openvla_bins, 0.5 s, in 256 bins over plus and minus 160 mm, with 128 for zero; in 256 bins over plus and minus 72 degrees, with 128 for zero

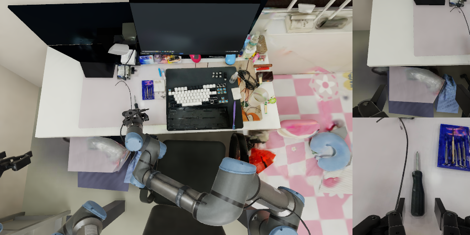R -225 -19 1128, -14 -42 89, 98 -22 5, 41. L -570 130 718, -3 -25 97, 100 -1 2, 87. Camera 1156, 0 -24 -97

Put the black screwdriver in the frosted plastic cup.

126 125 153 128 128 128 119 128 128 128 128 128 128 254
